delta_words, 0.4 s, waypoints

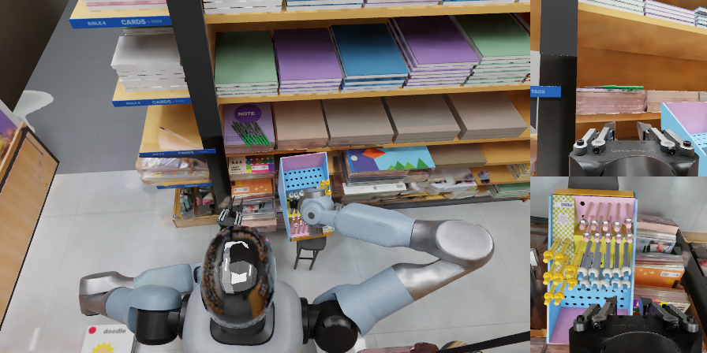R 124 1038 590, -10 80 59, -98 2 -19, 29. L -100 1083 613, 28 -13 95, 96 0 -29, 31. Camera 1286, 0 83 55, 100 0 0

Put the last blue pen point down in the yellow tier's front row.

R right 1 up 24 near 13 tipaway 0 open 1 L left 1 tipaway 0 open 1
